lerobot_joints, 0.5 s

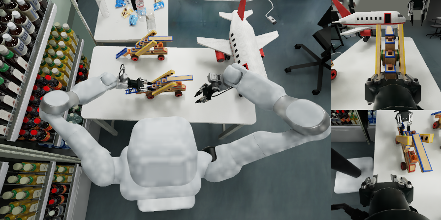R joints 96 40 -144 111 68 -9 -53, 369 -219 206, -2 46 -89, 99 -9 -7, 41. L joints -36 -50 105 -82 -76 -18 41, 511 22 102, 2 -87 -50, -100 -2 0, 31. Camera -27 -25 1216, 32 -1 -95, -6 -100 -1
{"right_j1.pos": 96.4, "right_j2.pos": 39.9, "right_j3.pos": -144.0, "right_j4.pos": 111.4, "right_j5.pos": 68.0, "right_j6.pos": -8.6, "right_j7.pos": -52.6, "right_grip.pos": 46, "left_j1.pos": -36.5, "left_j2.pos": -49.5, "left_j3.pos": 104.6, "left_j4.pos": -81.7, "left_j5.pos": -76.3, "left_j6.pos": -17.6, "left_j7.pos": 41.3, "left_grip.pos": 35}

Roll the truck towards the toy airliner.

{"right_j1.pos": 96.4, "right_j2.pos": 39.9, "right_j3.pos": -144.0, "right_j4.pos": 111.4, "right_j5.pos": 68.0, "right_j6.pos": -8.6, "right_j7.pos": -52.6, "right_grip.pos": 47, "left_j1.pos": -36.1, "left_j2.pos": -50.8, "left_j3.pos": 104.2, "left_j4.pos": -81.7, "left_j5.pos": -76.6, "left_j6.pos": -17.1, "left_j7.pos": 40.1, "left_grip.pos": 27}
